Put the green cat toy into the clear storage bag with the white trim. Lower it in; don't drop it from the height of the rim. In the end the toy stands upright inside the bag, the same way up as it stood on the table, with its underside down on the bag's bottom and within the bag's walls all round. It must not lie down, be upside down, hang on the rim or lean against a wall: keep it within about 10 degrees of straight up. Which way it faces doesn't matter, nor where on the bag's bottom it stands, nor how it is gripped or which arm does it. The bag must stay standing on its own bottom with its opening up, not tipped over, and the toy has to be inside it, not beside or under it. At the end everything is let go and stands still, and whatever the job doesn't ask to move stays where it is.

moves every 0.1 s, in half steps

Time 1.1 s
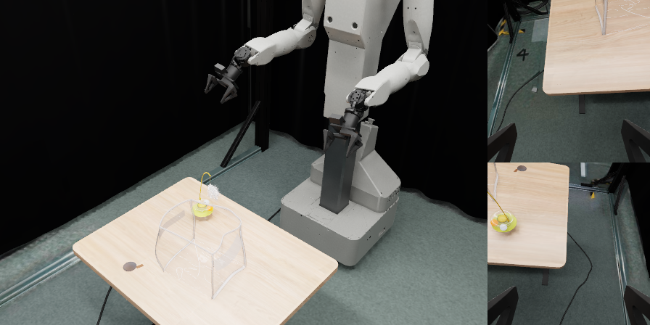C534 R468737716440560446426484565089e576709824 L583743619458564435426517565089e674709739 E500553

B505500505
R493496504 B510500506
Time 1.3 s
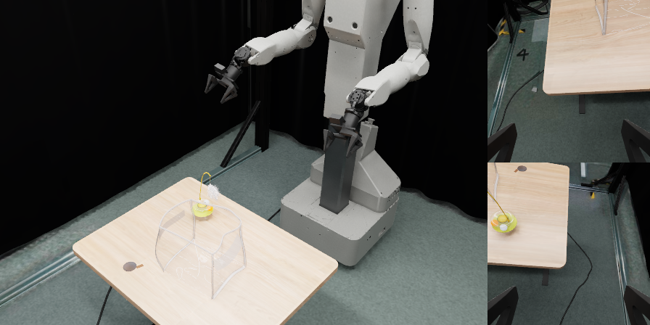C534 R468737716441560446425484565089e576709823 L583743619458564435426517565089e673709738 E500553

R491496502 B515500507
R494498502 B518500507
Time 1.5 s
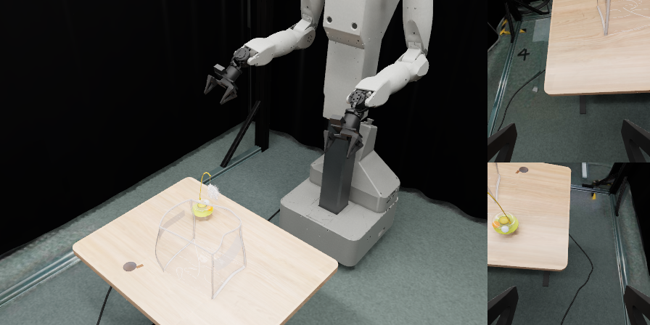C534 R468737713441560446425484564089e574709822 L583743617459564435425517564089e673709738 E500553

R494498502 B520500508
R494498502 B520500508
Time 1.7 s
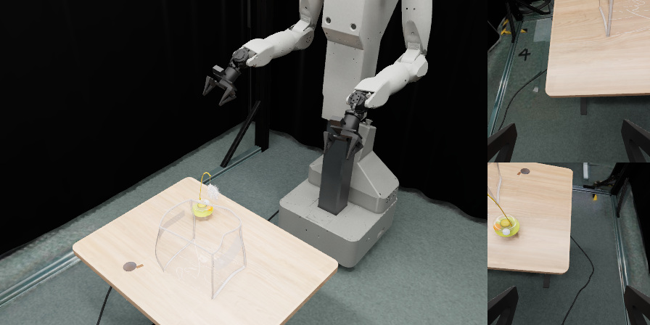C534 R467737710441560445424484564089e573709819 L583743615459564435425517564089e671709736 E500553

B520500508
B520500508
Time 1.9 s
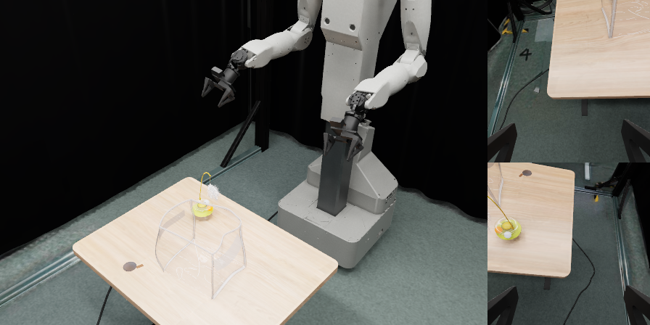C534 R466737707442560445424484563089e570709817 L582743612460564434424517563089e670709735 E500553

B520500508
B520501508
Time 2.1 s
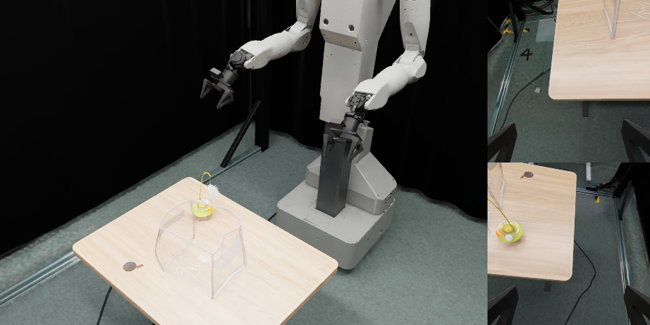C534 R465737704442560444423484562089e569709815 L582743610460564434424517562089e669709733 E500553

B520501508
B520501507
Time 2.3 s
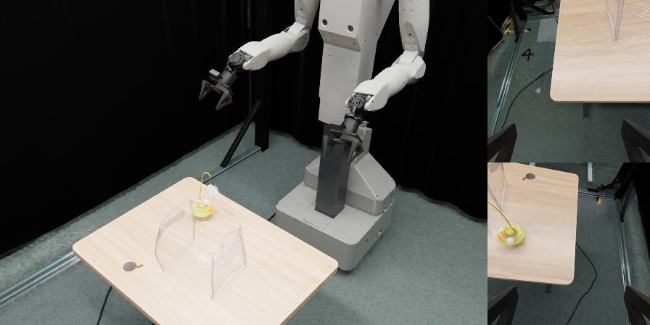C534 R464737701443560444423484562089e567709812 L582743608461564434423517562089e668709732 E500553

B520501507
B520501508
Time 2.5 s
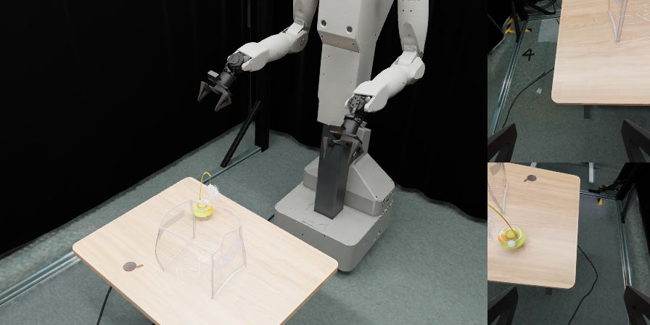C534 R462737697443560443422484561089e565709810 L581743606461564433423517561089e666709730 E500553

B520501508
B520501508
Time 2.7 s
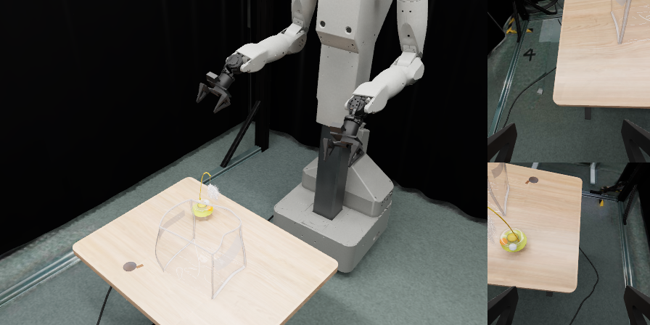C534 R462737694444560443422484560089e563709808 L581743604462564433422517560089e665709729 E500553

B520501508
B520501508
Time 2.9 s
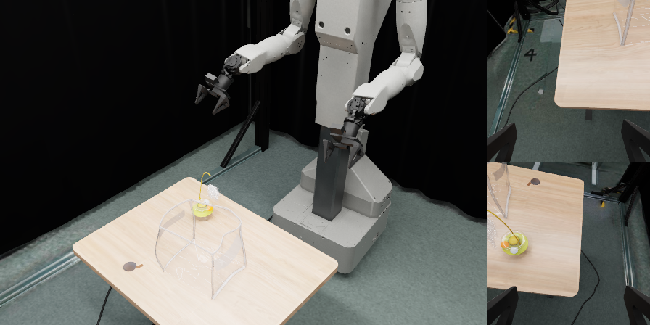C534 R461737691444560442421484560089e561709805 L581743601463564433422517560089e664709727 E500553

B520501508
B520501508
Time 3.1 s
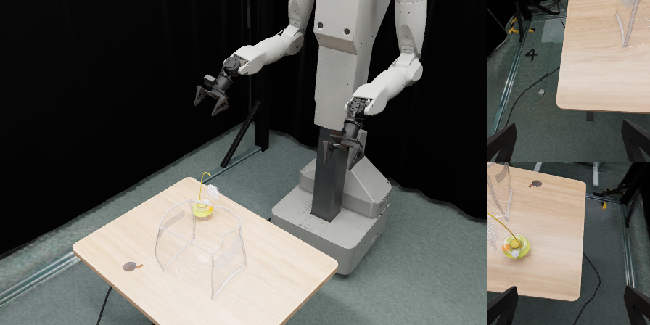C534 R460737688445560442421484559089e559709803 L581743599463564432421517559089e663709725 E500553

B520501508
B520501508
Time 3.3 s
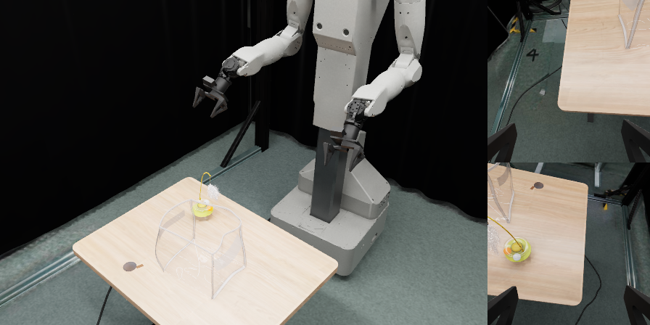C534 R459737684445560441420484558089e557709800 L581743597464564432421517559089e661709724 E500553

B520501507
B520501507
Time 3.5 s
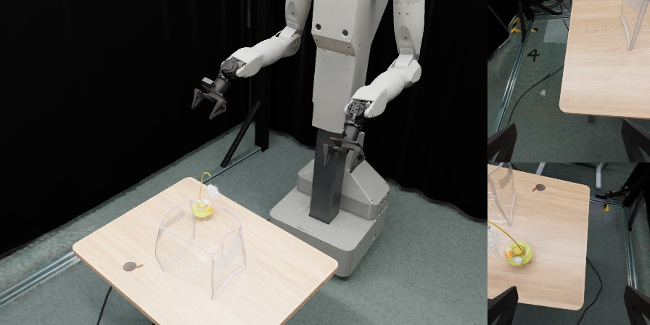C534 R458737681446560441420484558089e555709798 L581743594464564432420517558089e660709722 E500553

B520501508
B520501508
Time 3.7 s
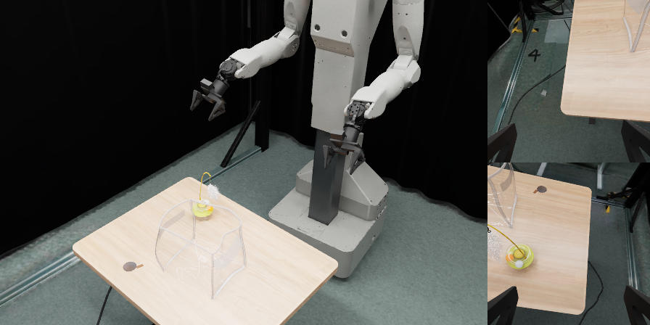C534 R457737678446560441419484557089e554709795 L581743592465564432420517557089e659709721 E500553

B520501508
B520501508
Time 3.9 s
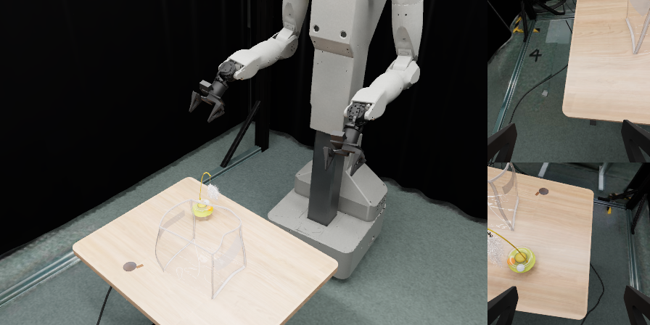C534 R456737674447560440419484556089e552709793 L580743590465564431419517557089e658709719 E500553

B520501508
B520501508
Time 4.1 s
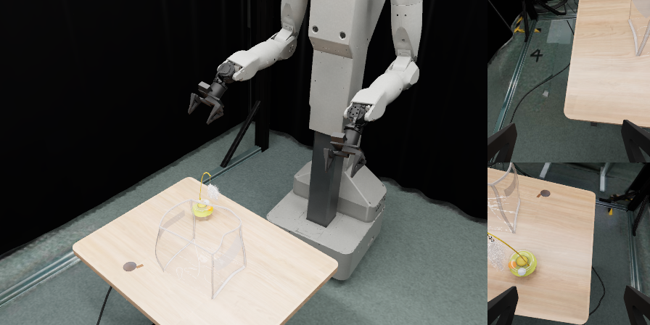C534 R456737671447560440419484556089e550709790 L580743588466564431419517556089e657709717 E500553

B520501508
B520501508
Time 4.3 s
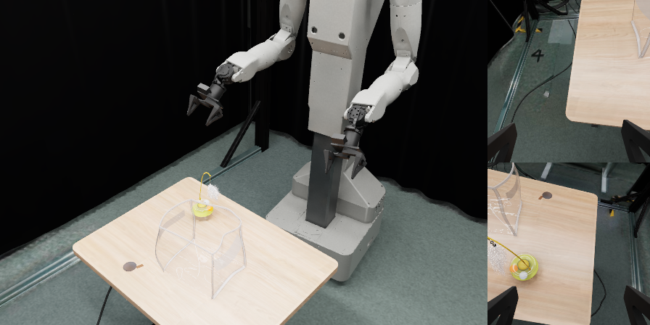C534 R455737668448560439418484555089e548709788 L580743585467564431418517555089e656709716 E500553

B520501507
B520501507
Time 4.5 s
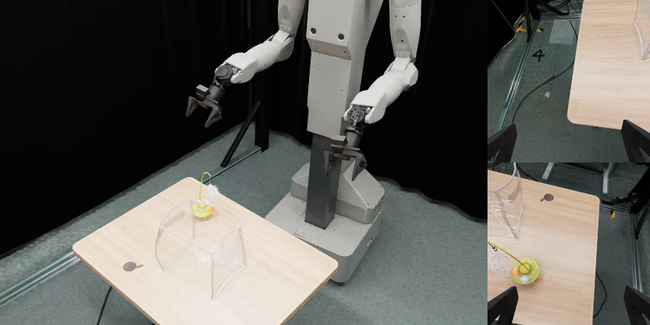C534 R454737665448560439418484554089e547709785 L580743583467564430418517555089e655709714 E500553

B520501508
B520500508
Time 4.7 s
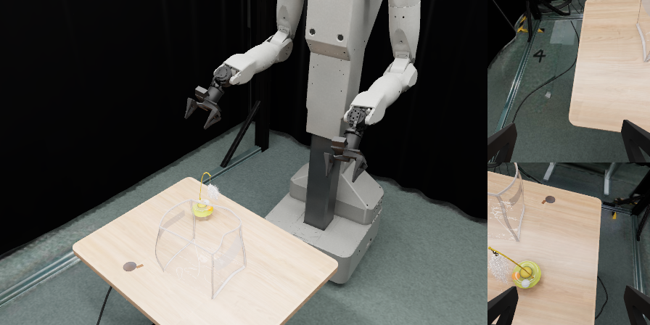C534 R454737661449560438417484554089e545709783 L580743581468564430418517554089e654709712 E500553

B520500508
B520500508
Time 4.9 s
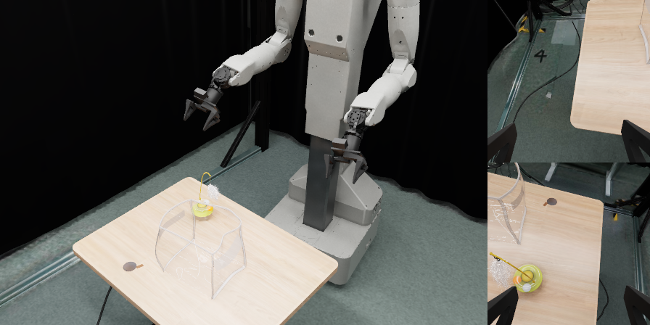C534 R453737658449560438417484553089e543709780 L580743579468564430417517553089e652709711 E500553

B520501508
B520501508
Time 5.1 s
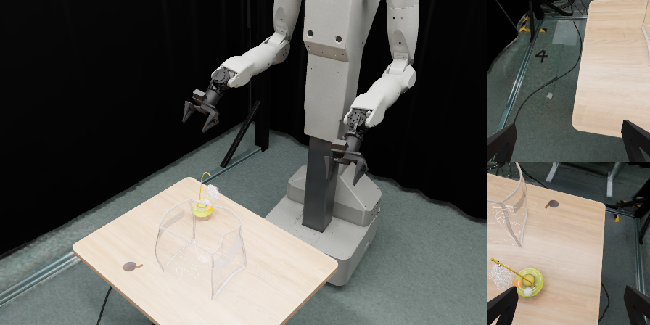C534 R452737655450560438416484552089e542709778 L580743576469564430417517552089e651709709 E500553

B520501508
B520501508
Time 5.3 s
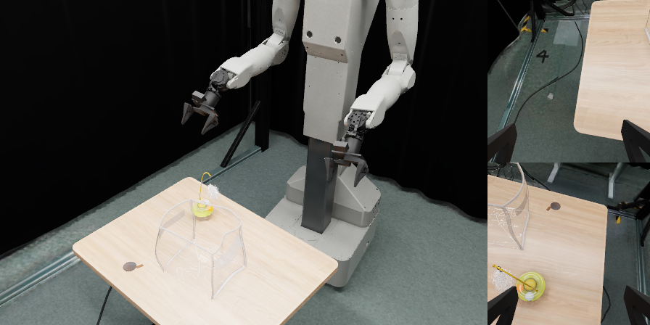C534 R452737651450560437416484552089e540709775 L580743574469564429416517552089e650709707 E500553

B520501508
B520501508
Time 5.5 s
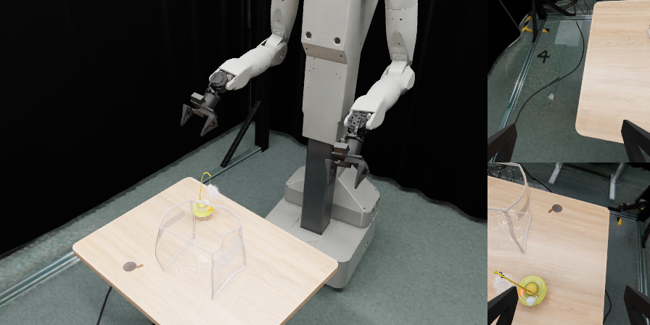C534 R451737648451560437415484551089e538709772 L581743572470564429416517551089e649709706 E500553

B520501508
B520501507
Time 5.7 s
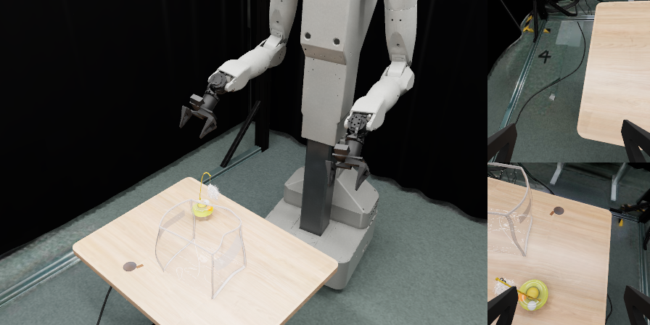C534 R451737645451560436415484550089e537709770 L581743570471564429415517550089e648709704 E500553

B520501507
B520501508
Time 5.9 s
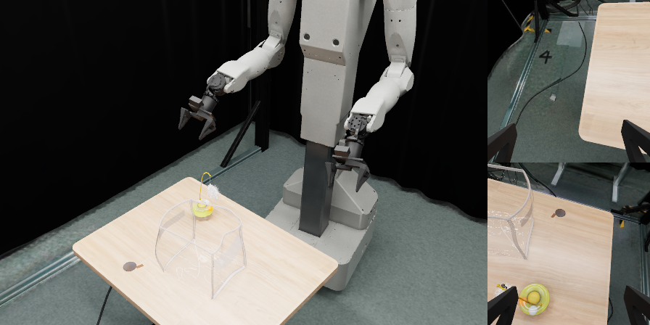C534 R450737641452560436415484550089e535709767 L581743567471564429415517550089e647709702 E500553

B520501508
B520501508
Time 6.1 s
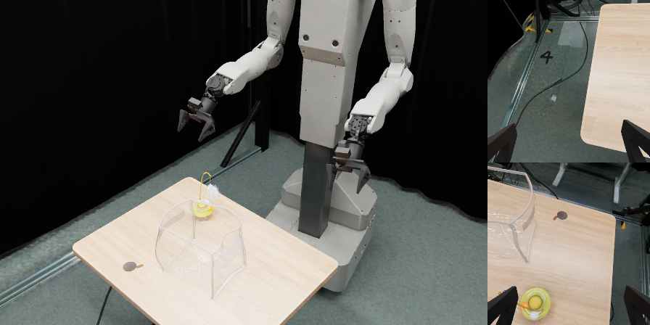C534 R450737638452560435414484549089e534709765 L581743565472564428415517549089e646709701 E500553

B520501508
B520501508
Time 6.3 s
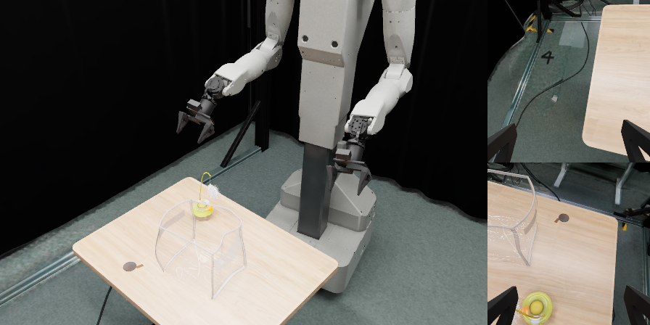C534 R449737635453560435414484548089e532709762 L581743563472564428414517548089e645709699 E500553

B520500508
B520500508
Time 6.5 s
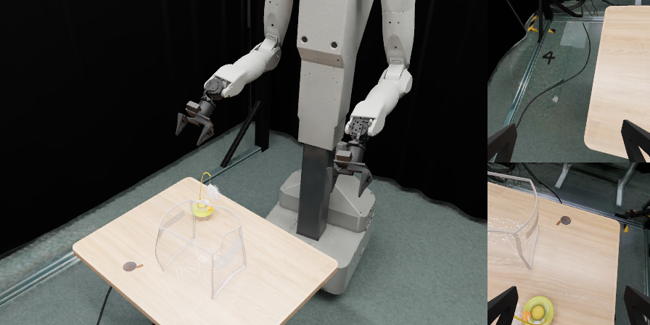C534 R449737631453560435413484547089e531709759 L581743561473564428414517548089e644709697 E500553

B520500508
B520501507
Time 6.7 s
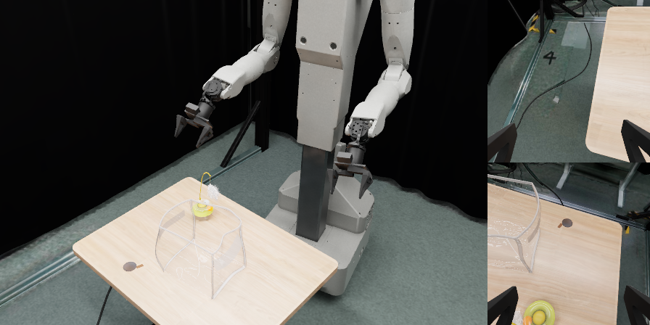C534 R448737628454560434413484547089e529709757 L581743558474564428413517547089e643709696 E500553

B520501507
B520501508
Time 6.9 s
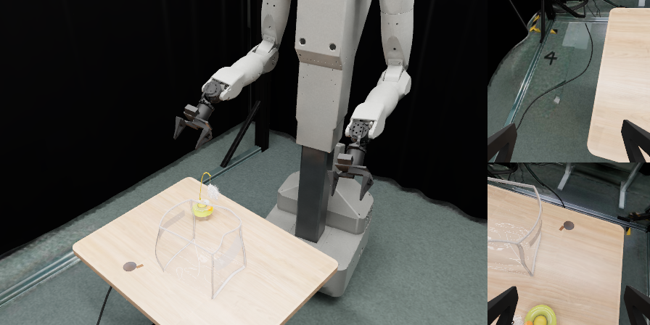C534 R448737625454560434413484546089e528709754 L581743556474564428413517546089e642709694 E500553

B520501508
B520501508
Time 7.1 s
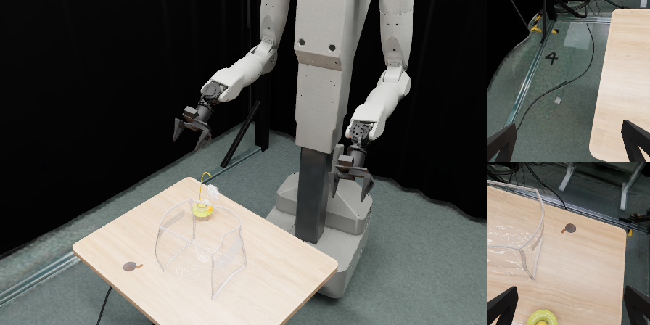C534 R448737621455560434412484545089e527709751 L582743554475564427413517545089e641709692 E500553

B520501508
B520501508
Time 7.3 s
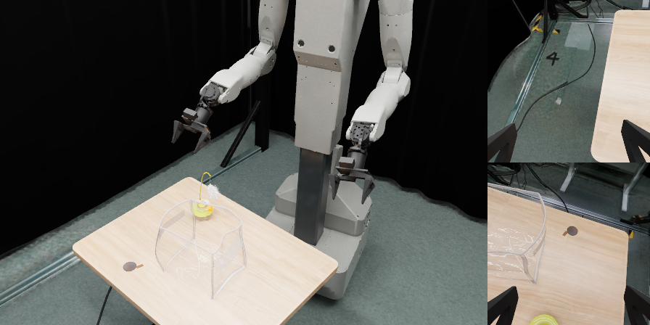C534 R447737618456560433412484545089e525709749 L582743552475564427412517545089e641709690 E500553

B520501508
B520500508
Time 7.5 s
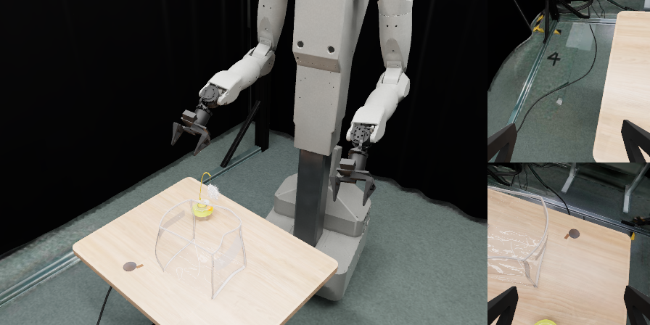C534 R447737614456560433411484544089e524709746 L582743549476564427412517544089e640709688 E500553

B520500508
B521500508
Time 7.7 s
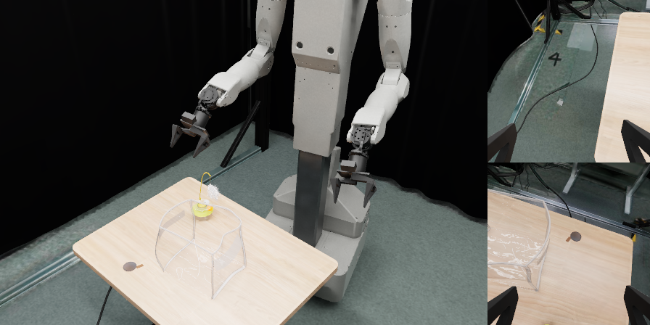C534 R447737611457560432411484543089e522709743 L583743547477564427411517543089e639709687 E500553

B521501508
B521501508
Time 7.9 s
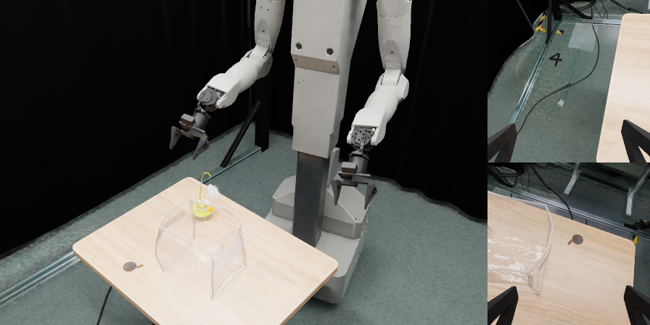C534 R446737608457560432411484542089e521709740 L583743545477564426411517542089e638709685 E500553

B520501508
B520501507
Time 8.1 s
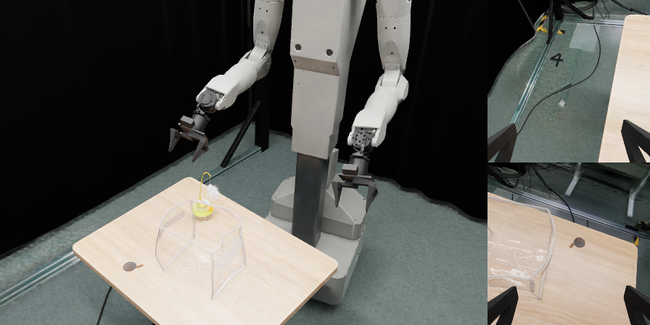C534 R446737604458560432410484542089e520709737 L583743543478564426411517542089e637709683 E500553

B520501507
B520501508
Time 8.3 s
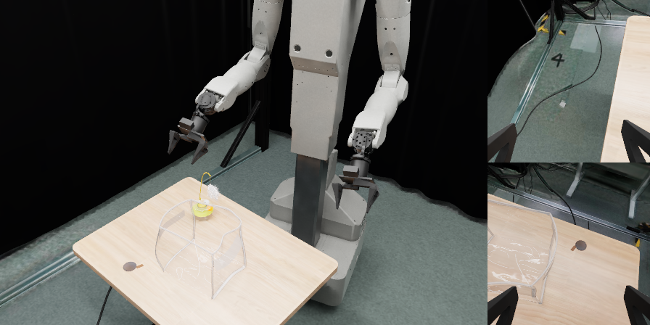C534 R446737601458560431410484541089e519709735 L583743540478564426410517541089e636709681 E500553

B515500506
B510500503
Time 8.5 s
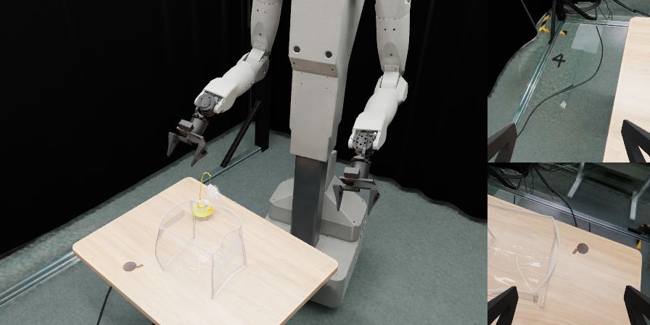C534 R446736598459560431410484540089e517709732 L584743538479564426410517540089e636709680 E500553

B506500501
hold
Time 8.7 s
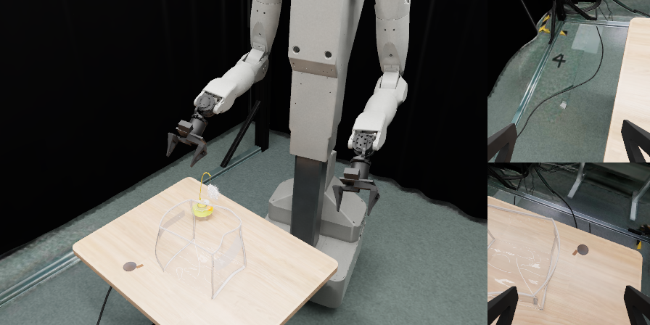C534 R446736597459560431410484540089e517709732 L583743538479564426410517540089e635709679 E500553

hold
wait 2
R504506524504486498500
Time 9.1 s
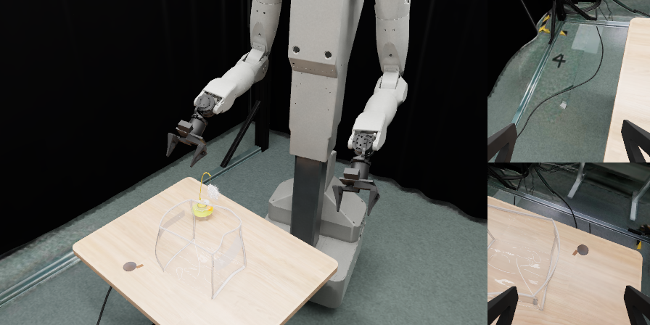C534 R446736597460560430409485539089e516709733 L583743538479564426410517540089e635709679 E500553

R509512549507474497500
R503520580512464497490
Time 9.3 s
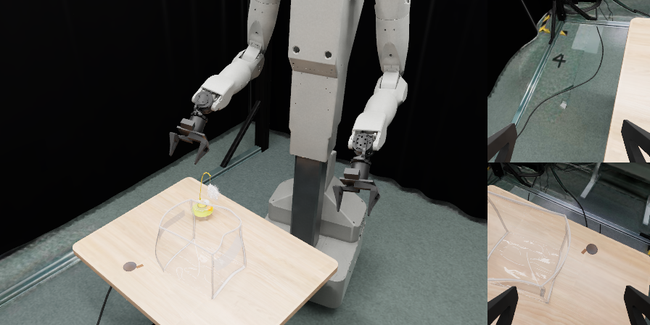C534 R448737602469562428405486528087e511708739 L583743538479564426410517540089e635709679 E500553

R501528594514458498490
R508528595514452496488e398452614
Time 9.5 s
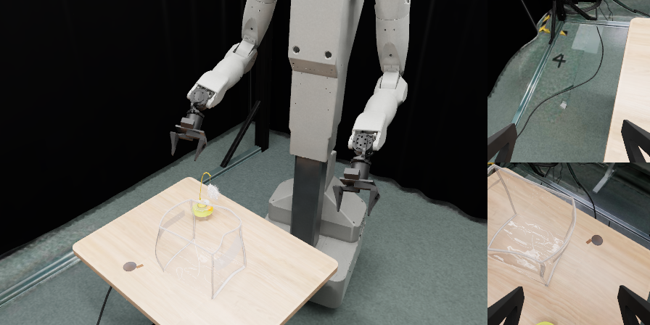C534 R449740609479565427402487516078e503705748 L583743538479564426410517540089e635709679 E500553

R512528600514450496494e394440611
R515532603515446495491e394432605
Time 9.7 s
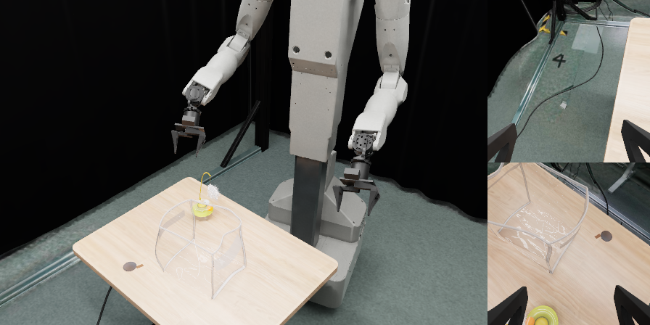C534 R450741616490567427401488502071e495701757 L583743538479564426410517540089e635709679 E500553

R518540608517444494494e395424598
R522548608517442494490e397422583
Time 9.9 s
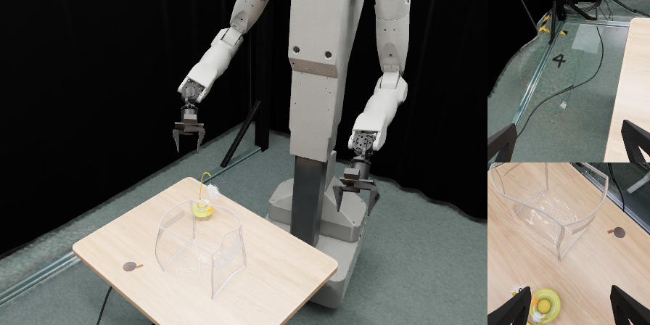C534 R451744623503570428402490486065e488696764 L583743538479564426410517540089e635709679 E500553

R527554609519440494494e404422569
R531568598519442494491e412432544
